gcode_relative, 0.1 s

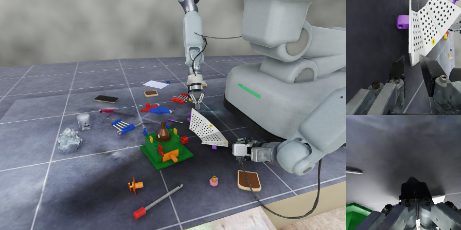R 196 -178 42, 9 49 -86, -98 18 0, 0. L 183 124 39, 15 -88 -45, -16 -47 87, 20. Camera 642 747 584, -28 -83 -48, -95 31 0

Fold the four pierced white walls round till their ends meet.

T2 G91 G1 X0.2 Y-2.9 Z-1.4 A0.0 B0.0 C0.0 S18.7
